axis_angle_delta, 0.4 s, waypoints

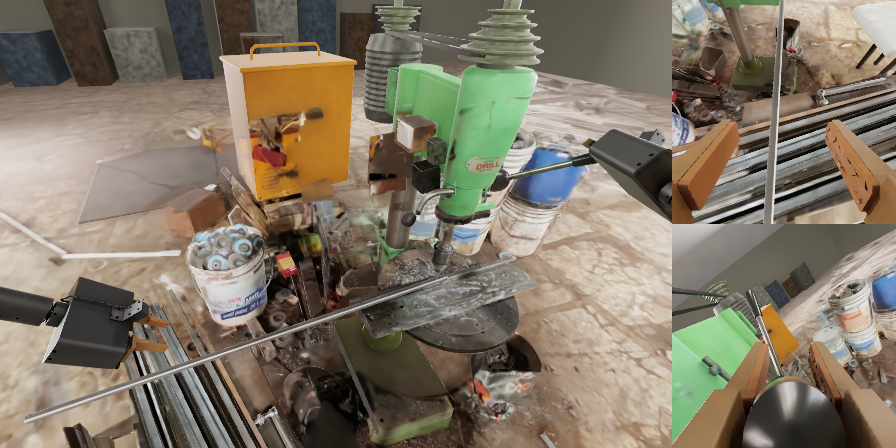R 885 -444 425, 100 2 -1, 1 -82 -58, 22. L 733 314 123, 27 -68 -68, -93 -37 0, 47. Base. Camera 367 4 622, 82 -1 -57, 0 -100 1

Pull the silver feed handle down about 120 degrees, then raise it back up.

right position: 1.1 0.2 1.3; rotation: -0.93 -0.08 0.35 4.6; gripper: 1.8
left position: 0.0 0.0 0.0; gripper: 4.7
base: 0.0 0.0 0.0
